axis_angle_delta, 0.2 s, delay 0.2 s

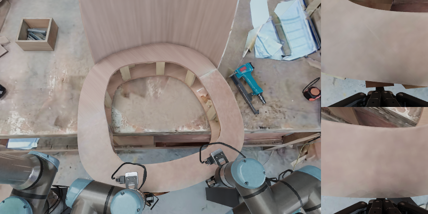R 99 -256 135, -1 0 -100, 42 -91 0, 0. L 31 54 130, -1 0 -100, 5 -100 0, 0. Camera 80 -16 999, 34 -3 -94, -3 -100 2

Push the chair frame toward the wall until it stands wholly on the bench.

right position: 1.5 0.3 0.3; rotation: 0.35 -0.94 -0.04 0.5
left position: 1.4 0.2 0.2; rotation: -0.04 -0.92 0.39 0.1; gripper: 0.0
